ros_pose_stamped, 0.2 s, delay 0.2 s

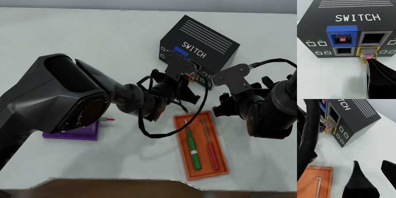R 349 -231 99, 70 -7 -71, 23 -92 32, 47. L 427 -113 43, 66 -50 -56, -61 -79 0, 0. Camera 1 0 707, 48 -1 -88, 0 -100 1
right_pose: {position: {x: 0.3488, y: -0.2313, z: 0.0991}, orientation: {x: 0.910, y: 0.167, z: 0.364, w: 0.106}}
right_gripper: {position: 0.0472}
left_pose: {position: {x: 0.4267, y: -0.1132, z: 0.0429}, orientation: {x: 0.837, y: -0.284, z: 0.442, w: 0.150}}
left_gripper: {position: 0.0000}

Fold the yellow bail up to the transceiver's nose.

right_gripper: {position: 0.0484}
left_pose: {position: {x: 0.4180, y: -0.1108, z: 0.0250}, orientation: {x: 0.844, y: -0.287, z: 0.428, w: 0.146}}
